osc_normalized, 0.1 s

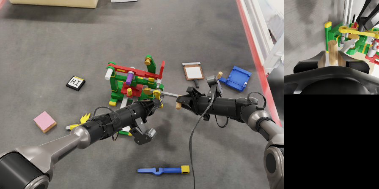R 462 -161 96, 39 76 -52, 11 52 84, 24. L 433 -66 124, 58 -71 -40, -11 -55 82, 15. Camera 22 -23 795, 56 0 -83, 1 -100 0

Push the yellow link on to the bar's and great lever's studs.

[0.009, 0.005, -0.016, 0.021, -0.016, 0.002, 0.47, 0.000, 0.000, 0.000, 0.000, 0.000, 0.000, 1.00]
